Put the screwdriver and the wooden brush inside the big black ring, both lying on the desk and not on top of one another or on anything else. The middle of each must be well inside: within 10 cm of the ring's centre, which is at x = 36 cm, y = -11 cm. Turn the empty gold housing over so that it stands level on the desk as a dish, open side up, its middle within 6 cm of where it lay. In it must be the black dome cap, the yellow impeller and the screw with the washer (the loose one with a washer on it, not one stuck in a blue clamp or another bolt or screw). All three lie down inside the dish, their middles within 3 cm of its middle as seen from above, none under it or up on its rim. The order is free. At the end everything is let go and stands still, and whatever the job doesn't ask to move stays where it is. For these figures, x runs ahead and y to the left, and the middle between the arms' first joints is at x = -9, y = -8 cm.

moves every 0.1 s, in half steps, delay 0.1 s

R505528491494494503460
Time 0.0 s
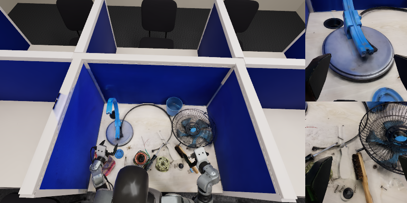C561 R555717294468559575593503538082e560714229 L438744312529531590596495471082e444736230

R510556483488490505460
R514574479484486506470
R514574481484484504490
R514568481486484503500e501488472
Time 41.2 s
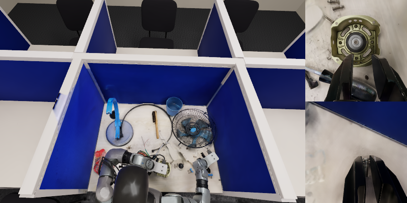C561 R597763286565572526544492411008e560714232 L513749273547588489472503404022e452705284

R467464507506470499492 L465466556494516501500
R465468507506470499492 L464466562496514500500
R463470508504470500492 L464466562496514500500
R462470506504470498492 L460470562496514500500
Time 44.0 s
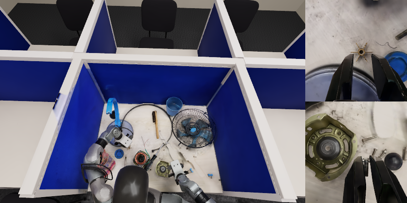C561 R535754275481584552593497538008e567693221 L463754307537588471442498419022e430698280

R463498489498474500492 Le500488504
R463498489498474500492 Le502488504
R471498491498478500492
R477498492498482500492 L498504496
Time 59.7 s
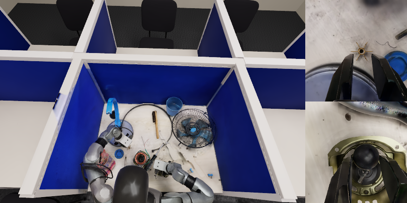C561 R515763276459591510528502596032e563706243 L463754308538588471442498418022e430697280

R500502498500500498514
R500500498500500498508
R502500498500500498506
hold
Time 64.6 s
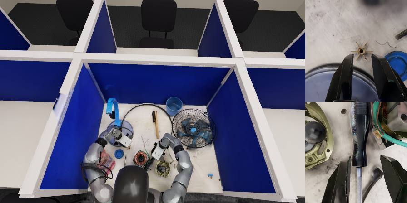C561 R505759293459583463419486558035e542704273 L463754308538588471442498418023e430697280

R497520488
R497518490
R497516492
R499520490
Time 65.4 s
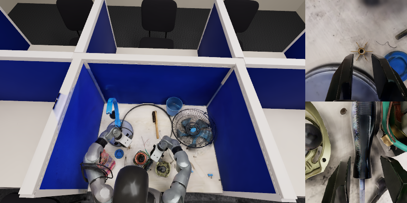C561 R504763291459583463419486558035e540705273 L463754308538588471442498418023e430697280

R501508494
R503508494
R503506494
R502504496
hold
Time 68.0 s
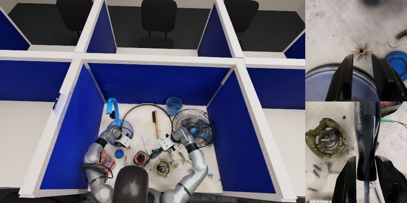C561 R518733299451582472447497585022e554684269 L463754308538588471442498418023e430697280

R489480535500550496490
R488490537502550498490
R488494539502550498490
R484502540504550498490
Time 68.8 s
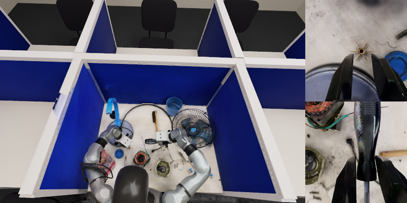C561 R514734311447585503503498600022e555680268 L463754308538588471442498418023e430697280

R476520544508548497490
R476520546508548499490
R474520547508548499490
R476520546508550499490
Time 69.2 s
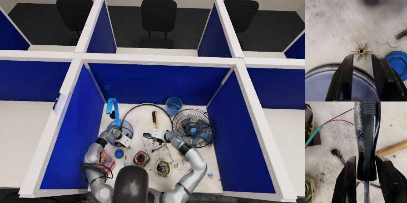C561 R510739316452586518527496596022e552682271 L463754308538588471442498418023e430697280

R481520550508552499490
R481520550508552499490
R479518548508550499490
R483516550508550497490
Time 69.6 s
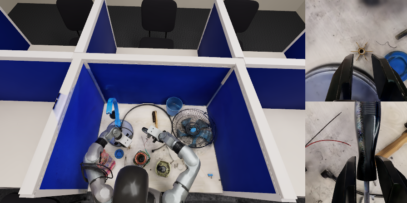C561 R505746324462586534556492582022e546687275 L463754308538588471442498418023e430697280

R480516548508550499490
R491506537506536499490e469530509
R491504531506530501490e471528507
R493502533508528499490
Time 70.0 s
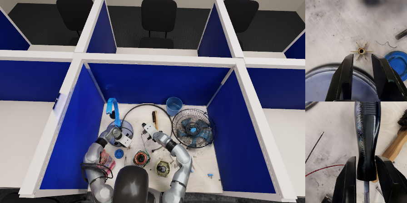C561 R502751329473586543575490565022e539693278 L463754308538588471442498418023e430697280

R493500537510528497490
R493498529506522499490
R494498523504518502490
R494498521504514500490
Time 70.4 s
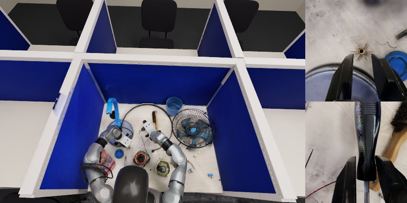C561 R501753333482585549584487553023e533697279 L463754308538588471442498418023e430697280

R492496521506514499490
R492496521506514499490
R492492523508514501490
R494492521506512501490
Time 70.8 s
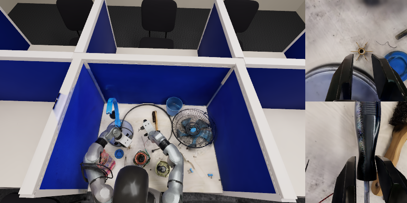C561 R500755334487585550588486546023e529698280 L463754308538588471442498418023e430697280

R496488518506508501490
R495488513
R495484513
R491484511
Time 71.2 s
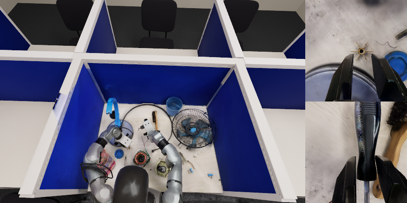C561 R500756336490585551590486542023e527699280 L463754308538588471442498418023e430697280

R493484511
R493484511
R495488509
R496492504
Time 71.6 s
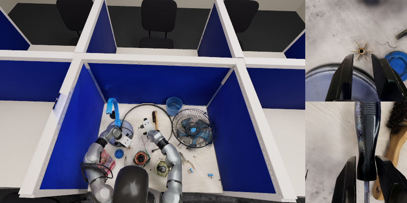C561 R499755336489584552590486542023e527698280 L463754308538588471442498418023e430697280

R498496502
hold
hold
hold
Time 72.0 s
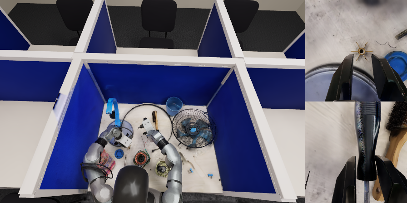C561 R499754337489584553590486542023e527698280 L463754308538588471442498418023e430697280

hold
R496516502
R492530505502502502490
R497538508
R505536508
R509526505
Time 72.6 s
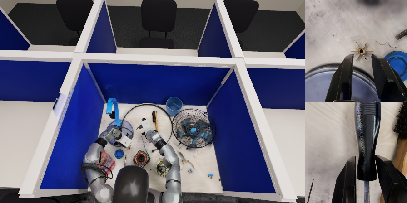C561 R496758338487583554590488541023e524700280 L463754308538588471442498418023e430697280

R512524501
R510524499
R508526497
R508524497
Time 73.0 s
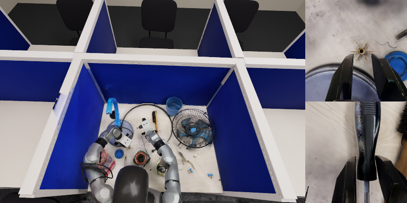C561 R496761338487583554591488540023e521701279 L463754308538588471442498418023e430697280

R510524497
R508524497
R510520497
R512514497
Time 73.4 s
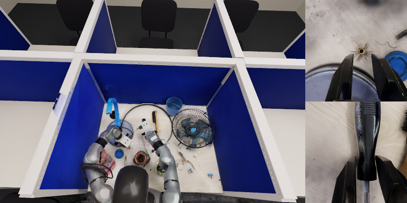C561 R496763338487583554591488540023e519702279 L463754308538588471442498418023e430697280

R510510497
R508510495
R508510495
R508508495
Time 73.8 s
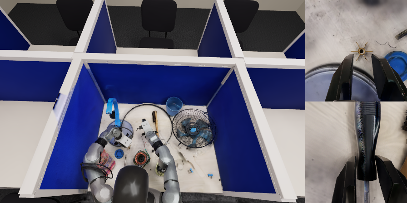C561 R496764338487583555591488540023e519702279 L463754308538588471442498418023e430697280

R506506497
R504504498
R506504497
R504504498
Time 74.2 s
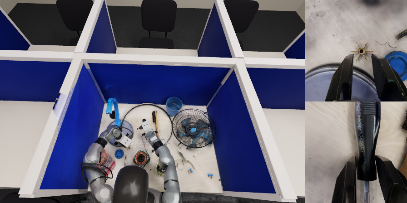C561 R496764338488583555590487541023e519703279 L463754308538588471442498418023e430697280

R504504496
R502504498
hold
hold
hold
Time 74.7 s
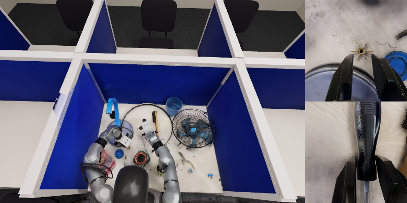C561 R497764338488583555590486541023e519703279 L463754308538588471442498418023e430697280

hold
R500500498502502500514 L507524493500500500526
R500500498502500500512 L515546487502500500526
R496468498500500502510 L509560487500502502515
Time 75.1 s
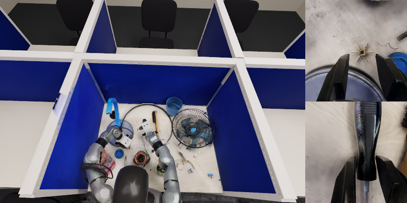C561 R497765338489583554590485541028e519702279 L464756307539588472443499418040e430698280

R498434502 L503558494
R500438500 L500540500
R506450481 L490520503
R529456471503498506500 L494508501
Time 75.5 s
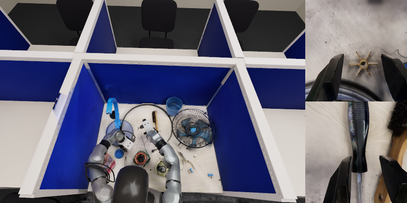C561 R499758337490583554590484540033e526700279 L466764306538588471442498419048e434703280

R545452468505500506500 L498506498
R536460460505496508500 L498506496
R538466458505496508500 L498504496
R548470457505498508500 L498504496
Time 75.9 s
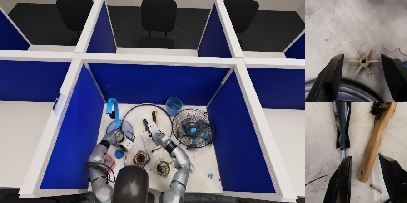C561 R510753331491583555590484540033e540699276 L465764306538588472442499419048e434703280

R528474475505498508500 L496504498
R524472476507498507500
R540472472507498507500e548498457
R555468463507500507500e561492444
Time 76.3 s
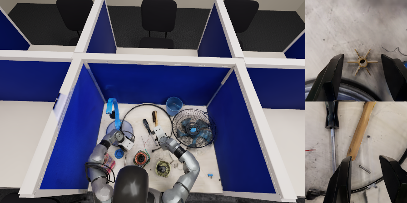C561 R518751325489583555590485540033e550698270 L465765306537588471442498419048e434703280

R533468483509498505500
R537464486510498503500
R546470476509498505500
R567466469510502503500
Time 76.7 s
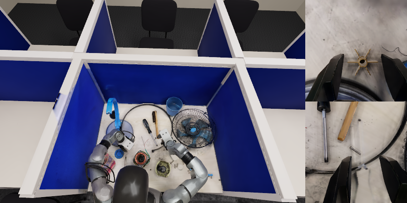C561 R527748318487583555590487541033e558696262 L465765306537588471441498419048e434703280

R531470483509498505500
R533468485511498505500
R546468479511500505500
R569464469510502501500
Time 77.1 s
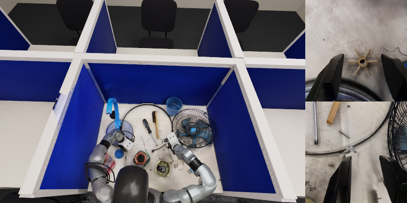C561 R536746312486582556591488540033e564691254 L465765306537588471441498419048e434703280

R533468487510498503500
R533468487510496503500
R546468479510498503500
R565468468508498501500
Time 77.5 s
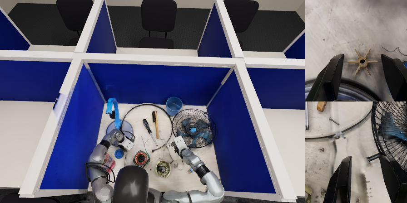C561 R546743307486581557591488540033e567683245 L465765306537588471441498419048e434703280

R533470489510496503500
R533468491510496503500
R544472482508498501500
R560474474508500499500
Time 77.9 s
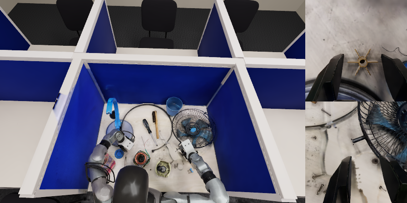C561 R554739302484579559591488541033e567674239 L465765306537588471441498419048e434703280

R544476482508500501500
R537480484506500501500
R533484487
R531488487
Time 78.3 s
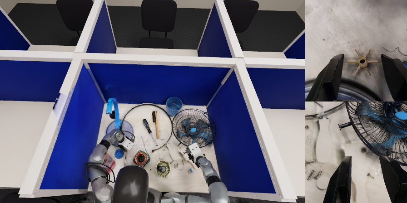C561 R561736298483578561590487542033e564667236 L465765306537588471441498419048e434703280

R527490489
R525490492
R523492492
R523492492
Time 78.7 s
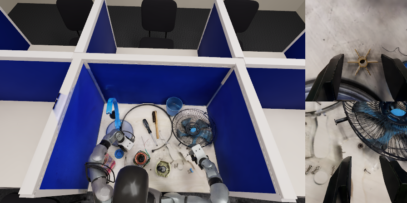C561 R565735296482577561590488542033e564665236 L465765306537588471441498419048e434703280

R523492492
R524492494
R520492496
R516494498
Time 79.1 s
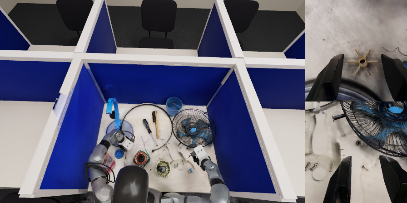C561 R567734294482577561590488542033e563665236 L465765306537588471441498419048e434703280

R512494499
R512494499
R512496499
R510496499
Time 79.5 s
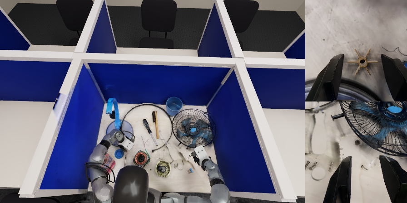C561 R567734294482577561590488542033e563664236 L465765306537588471441498419048e434703280

R508496501
R504496502
R502496504
R502498502
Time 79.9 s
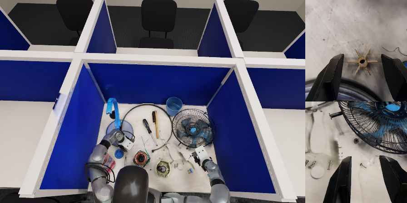C561 R568734294483577561591488541033e563664236 L465765306537588471441498419048e434703280

R500498502
R500500500
hold
L500500500500500500460
L500500500500498500460
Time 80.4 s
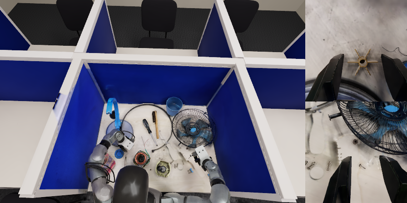C561 R568734294483577561591487540033e563664236 L465765306537588471441498419042e434703280

L502500500500498500463
L500500500500500500464
L498500500500498500464
L515468505
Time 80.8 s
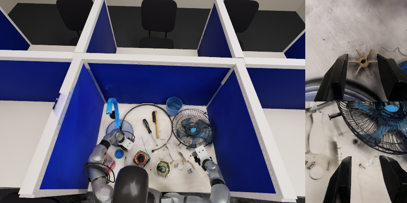C561 R568734294484577561591487540033e563664236 L465765306537588471442498419037e433703280

L533434507
L557404509500494498490
L575396503498492498490
L594404497498484498490
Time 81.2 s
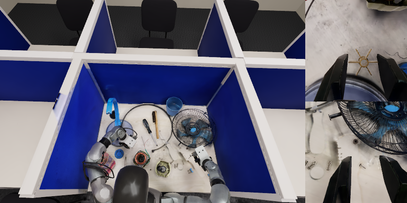C561 R568734294483577561591487541033e563664236 L471753308537589474444499417037e433696282

L608418494498480498490
L605448488500478498490
L595468487500480498490
L583478488502480498490
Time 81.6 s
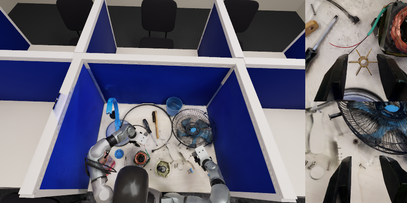C561 R568734294483577561591487541033e563664236 L488741307540589478453500412037e438689284

L564482492502486498490e531504509
L556490481502486498490e525510506
L559498468502486498490
L568502457504486498490
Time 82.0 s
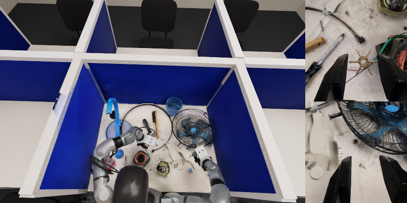C561 R568734294483577561591487541033e563664236 L500740304542589482462500408037e444689286

L551500465500488498490
L544506460500490498490
L544512452500490498490
L550518437500490498490
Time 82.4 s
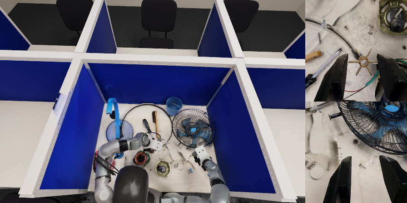C561 R568734294483577561591487541033e563664236 L508742298543589486469501405037e449692287

L538510454500492498490
L533512451500494498490
L533516447500494496490
L534520438498496496490
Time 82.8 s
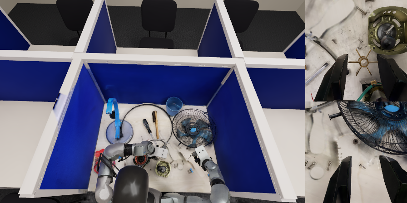C561 R568734294483577561591487541033e563664236 L514745290544589488473500404037e453696286

L527514451500496498490
L522510462502496498490
L519508466
L517506470500498498490
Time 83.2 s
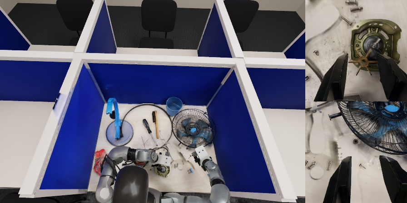C561 R568734294483577561591487541033e563664236 L519750280544589489476500403037e458703284

L516502474
L514500479
L510500483
L512500483500500496490
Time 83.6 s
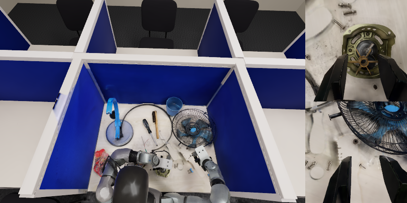C561 R568734294483577561591487541033e563664236 L520752276544589490478500403037e460706283

L512500483
L512500481498500496490
L509498485
L507496491
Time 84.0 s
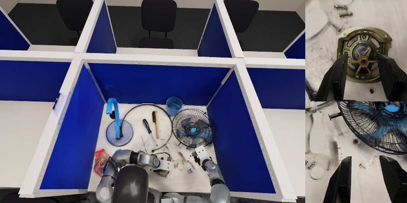C561 R568734294483577561591487541033e563664236 L521753274544589490479500402037e461708282

L507494493
L507494493
L507494493
L506494495
L506496495
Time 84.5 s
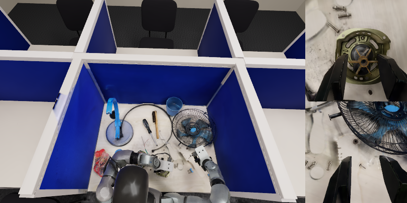C561 R568734294483577561591487541033e563664236 L522753274545589490479499402037e462708281

L504496496
L502498498
hold
hold
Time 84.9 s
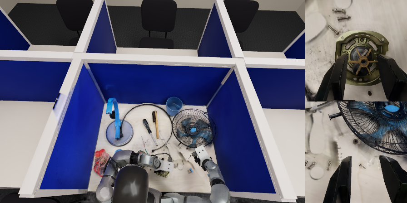C561 R568734294483577561591487541033e563664236 L522752273545589489478499402037e462708281

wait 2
L512512497
L522522494
L524530496
L518526500
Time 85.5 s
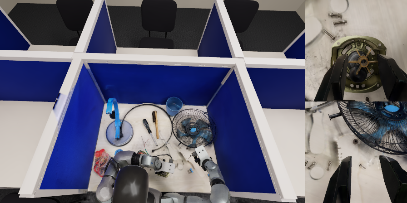C561 R568734294483577561591487541033e563664236 L525754271546588488478498403037e464709280

L512520503
L506518503
L502518504
L500520502
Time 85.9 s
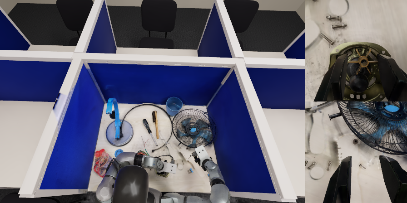C561 R568734294483577561591487541033e563664236 L527757271546588488478498402037e466710279

L500520502
L500520502
L500514502
L500508502
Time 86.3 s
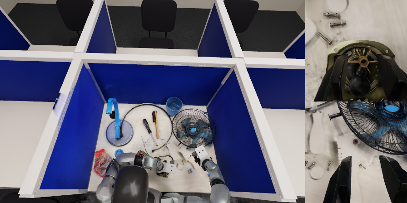C561 R568734294483577561591487541033e563664236 L527760271545588488478498402037e465711279

hold
hold
hold
L500502500502500502514
L500502500502500500508
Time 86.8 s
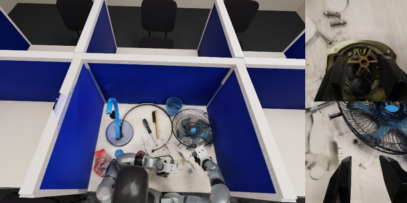C561 R568734294483577561591487541033e563664236 L527761271545588489478499402037e465711279

L498502500502500500505
hold
hold
hold
